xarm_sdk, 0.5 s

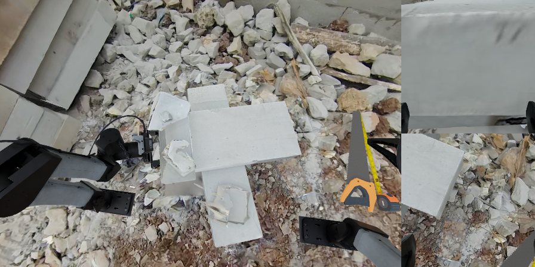R 244 -368 419, 51 39 -76, 61 -79 1, 98. L 218 178 193, 30 -93 -21, -95 -29 -8, 97. Camera 61 -2 822, 32 11 -94, 13 -99 -7
right.set_servo_cartesian([244.4, -368.1, 418.5, 179.6, -40.3, 37.8])
right.set_gripper_position(845)
left.set_servo_cartesian([217.7, 178.2, 192.5, -159.9, -77.0, -92.6])
left.set_gripper_position(841)

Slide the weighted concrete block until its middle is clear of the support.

right.set_servo_cartesian([244.4, -368.1, 418.5, 179.5, -40.3, 37.9])
right.set_gripper_position(850)
left.set_servo_cartesian([210.9, 173.0, 185.9, -170.4, -77.4, -83.6])
left.set_gripper_position(850)
